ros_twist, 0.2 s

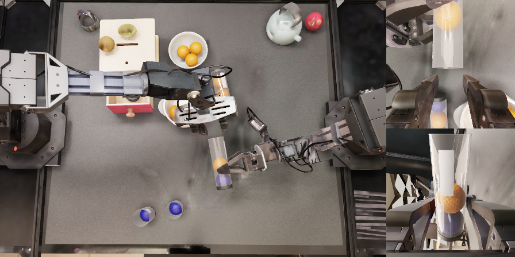R -106 -65 94, -23 97 -10, 16 -6 -98, 41. L -4 -48 93, -22 -28 -94, -14 96 -25, 36. Camera -155 9 943, 18 0 -98, 0 -100 0

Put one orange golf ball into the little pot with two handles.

right_twist: {linear: {x: 0.000, y: 0.000, z: 0.000}, angular: {x: 0.00, y: 0.00, z: 0.00}}
right_gripper: {position: 0.000}
left_twist: {linear: {x: -0.016, y: -0.002, z: 0.005}, angular: {x: 0.00, y: 0.00, z: 0.00}}
left_gripper: {position: 0.036}
